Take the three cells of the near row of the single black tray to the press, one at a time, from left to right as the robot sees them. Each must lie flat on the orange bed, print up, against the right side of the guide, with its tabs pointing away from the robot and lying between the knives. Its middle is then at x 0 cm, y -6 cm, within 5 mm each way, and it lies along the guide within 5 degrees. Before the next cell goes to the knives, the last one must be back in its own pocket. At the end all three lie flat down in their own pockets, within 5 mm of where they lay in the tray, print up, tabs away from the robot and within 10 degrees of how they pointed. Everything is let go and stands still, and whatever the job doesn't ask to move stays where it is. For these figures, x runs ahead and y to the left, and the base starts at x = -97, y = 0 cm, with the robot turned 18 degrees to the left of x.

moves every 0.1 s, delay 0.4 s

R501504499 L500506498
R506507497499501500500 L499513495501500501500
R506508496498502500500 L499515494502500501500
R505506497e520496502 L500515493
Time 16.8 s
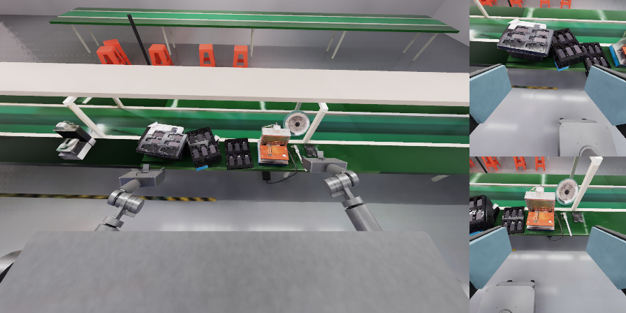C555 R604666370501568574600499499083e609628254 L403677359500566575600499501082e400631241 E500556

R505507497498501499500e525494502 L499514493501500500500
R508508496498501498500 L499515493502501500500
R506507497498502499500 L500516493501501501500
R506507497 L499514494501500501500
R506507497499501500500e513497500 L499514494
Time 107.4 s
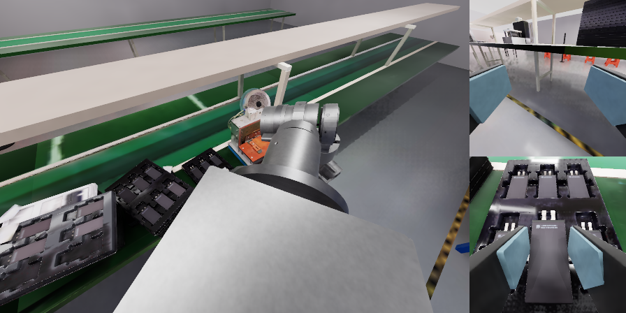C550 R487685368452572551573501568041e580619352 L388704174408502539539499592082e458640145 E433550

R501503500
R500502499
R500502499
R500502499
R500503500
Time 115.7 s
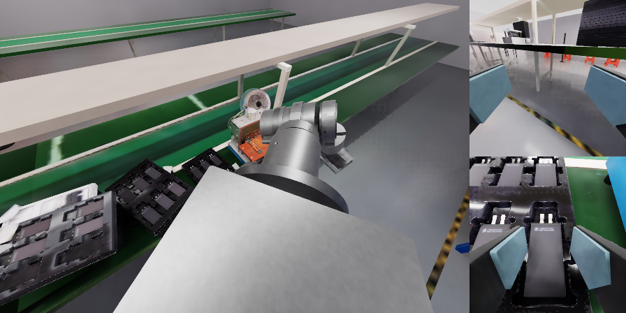C550 R500691380452571552574500568047e588609358 L388704174408502539539499592082e458640145 E433550

R500501500500500500488
R499500500500500500489
R499500500500500500494
R500500500500500500495
R500501499500500500495
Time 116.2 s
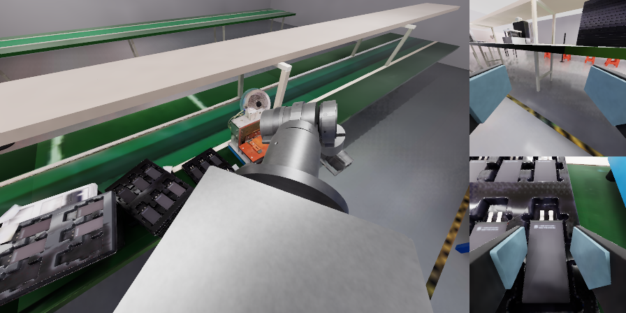C550 R500693379452570553574500567042e587610357 L388704174408502539539499592082e458640145 E433550

R501499501500500499505
R501497502
R501493501
R500489500
R500488500
R500487500
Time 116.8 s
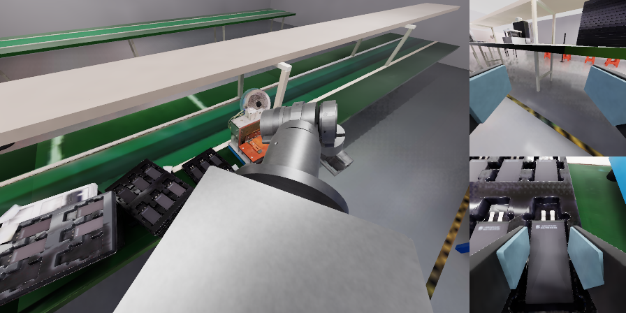C550 R500693379453570553574500567041e588610357 L388704174408502539539499592082e458640145 E433550

R501493499
hold
hold
hold
hold
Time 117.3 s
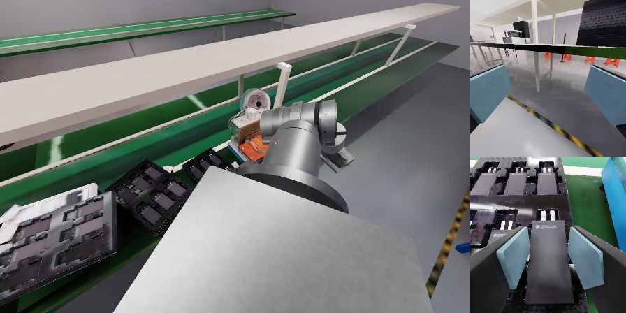C550 R500687379452570553574500567041e589608358 L388704174408502539539499592082e458640145 E433550

R499499499499501501500e502501497
R498494495497501503500e508500491
R498487493494502506500e516496484
R500479494492503509500e522493477
R503471499493504510500e527488471
R509464507495505510500e529484467
R514457514498505511500e529479465
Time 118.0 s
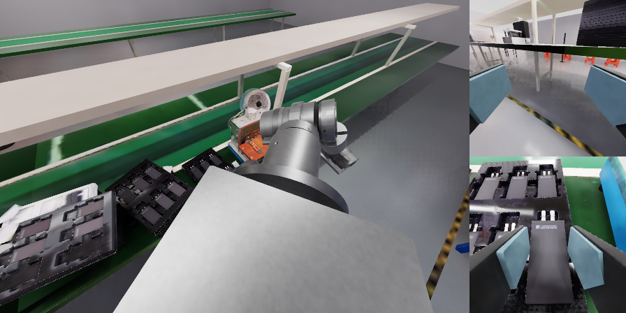C550 R499684378450571550575506566041e593606354 L388704174408502539539499592082e458640145 E433550

R519454519501504509500e528476465
R523454521503503507500e524475468
R523457520505503505500e519475472
R520468515505502503500e513481479
R512481508503501502500e507488487
